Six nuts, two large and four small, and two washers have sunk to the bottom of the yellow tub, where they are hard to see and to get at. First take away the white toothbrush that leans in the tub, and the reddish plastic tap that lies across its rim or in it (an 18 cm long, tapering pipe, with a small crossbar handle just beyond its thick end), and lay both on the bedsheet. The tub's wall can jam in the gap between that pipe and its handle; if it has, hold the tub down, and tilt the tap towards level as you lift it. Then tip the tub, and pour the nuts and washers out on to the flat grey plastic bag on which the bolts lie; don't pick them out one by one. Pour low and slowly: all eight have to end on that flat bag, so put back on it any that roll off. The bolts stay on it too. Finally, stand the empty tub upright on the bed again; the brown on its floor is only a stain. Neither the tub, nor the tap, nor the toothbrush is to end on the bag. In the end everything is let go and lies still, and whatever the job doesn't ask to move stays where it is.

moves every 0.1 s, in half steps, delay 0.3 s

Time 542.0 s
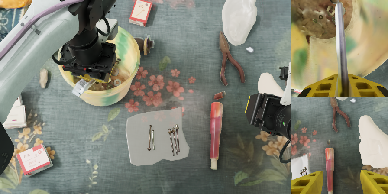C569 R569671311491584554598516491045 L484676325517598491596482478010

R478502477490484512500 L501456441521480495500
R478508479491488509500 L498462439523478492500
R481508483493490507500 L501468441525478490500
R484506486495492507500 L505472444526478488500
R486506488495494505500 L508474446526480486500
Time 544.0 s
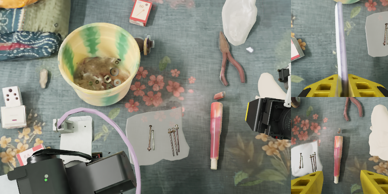C569 R566669307479586546597523500045 L480686284504589546599491507010

L504556515518482499500
L504548515514488498500
L503542516512490496500
L502540514510494498500
L502538512508496501500
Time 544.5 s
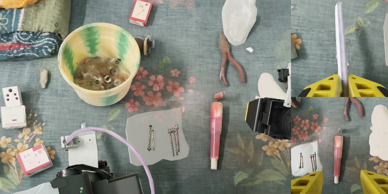C569 R566669307479586546597523500045 L480699285497585552598494516010

L500534510508496501500
L498532511507496503500
L495530509507496503500
L495530509507498503500
L493528507507498503500
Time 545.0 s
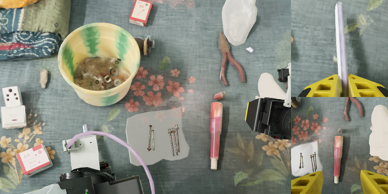C569 R566669307479586546597523500045 L481705285497585553598492518010

L493524507507498503508
L495518507507498503500
L493514509507498505500
L491514508507498505500
L489514508505498505500
